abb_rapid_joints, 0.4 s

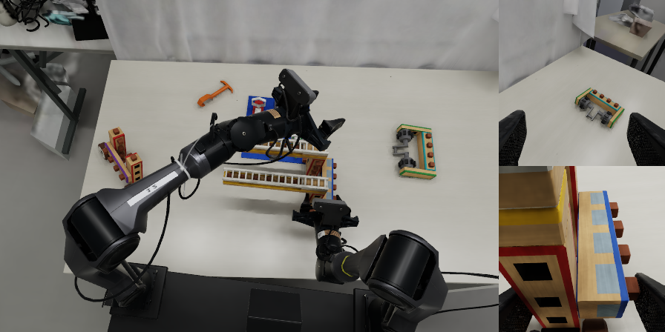R joints 65 108 -18 66 -58 -4, 266 -143 75, 87 2 -48, 2 -100 -1, 74. L joints -42 97 -82 -54 16 50, 362 -88 352, 55 -77 -33, -78 -61 12, 78. Camera -38 35 950, 39 3 -92, 11 -99 2
T_ROB_R: MoveAbsJ [65.1,107.8,-18.1,66.0,-58.2,-4.3], vmax, fine, tool0;
T_ROB_R: g_MoveTo 74.4;
T_ROB_L: MoveAbsJ [-41.9,97.4,-82.1,-54.1,15.5,50.0], vmax, fine, tool0;
T_ROB_L: g_MoveTo 78.3;

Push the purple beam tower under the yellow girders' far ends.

T_ROB_R: g_MoveTo 34.1;
T_ROB_L: MoveAbsJ [-40.8,92.9,-70.6,-66.1,-2.0,47.8], vmax, fine, tool0;
T_ROB_L: g_MoveTo 79.0;
